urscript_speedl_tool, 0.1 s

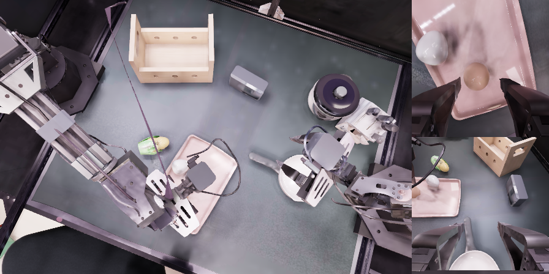R 184 566 94, -56 68 47, 56 -11 82, 54. L -55 675 -4, 15 98 10, 63 -2 -78, 54. Camera 708, 1 98 22, 100 -1 0

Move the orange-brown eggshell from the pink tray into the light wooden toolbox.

speedl(in_tool([0.000, 0.000, 0.000, 0.00, 0.00, 0.00]), a=5) # right
rq_move(0) # right
speedl(in_tool([0.002, 0.002, 0.008, 0.00, 0.00, 0.00]), a=5) # left
rq_move(0) # left
